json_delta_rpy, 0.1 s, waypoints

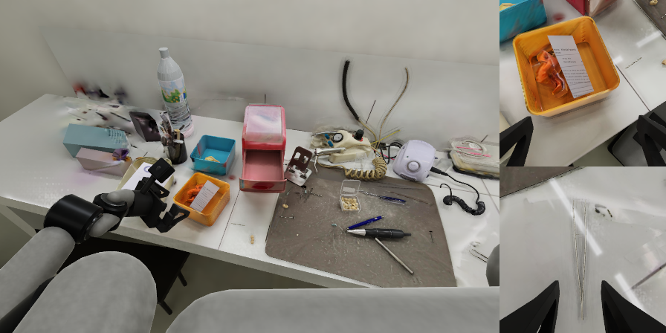R 283 -613 66, 48 36 -80, 68 -73 8, 35. L 439 251 129, 50 -50 -71, -71 -71 0, 89. Base. Camera 65 60 647, 70 0 -72, -1 -100 -1

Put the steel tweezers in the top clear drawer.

{"right": {"position": {"x": 4.9, "y": 6.1, "z": -9.7}, "rotation": {"roll": 0.0, "pitch": 0.4, "yaw": 0.2}}, "left": {"position": {"x": -0.7, "y": -0.8, "z": -0.1}, "rotation": {"roll": -0.4, "pitch": 0.0, "yaw": -0.6}}, "base": {"forward": -0.1, "left": -0.3, "turn_left": 0.0}}
